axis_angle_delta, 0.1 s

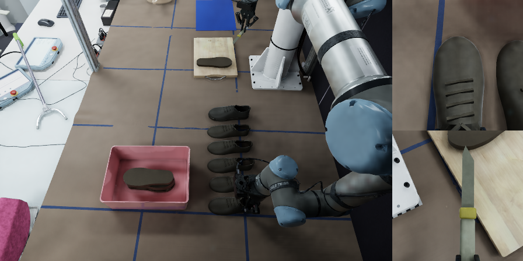R 159 -250 98, 12 23 -97, 89 -46 -1, 17. L 216 760 31, 26 2 -97, 4 -100 -1, 47. Camera 382 1123 1031, 2 -57 -82, -100 -3 -1

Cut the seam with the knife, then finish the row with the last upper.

right position: 0.0 0.0 0.0; gripper: 0.0
left position: 0.1 -0.4 -0.5; rotation: -0.98 -0.17 -0.13 0.4; gripper: 1.2
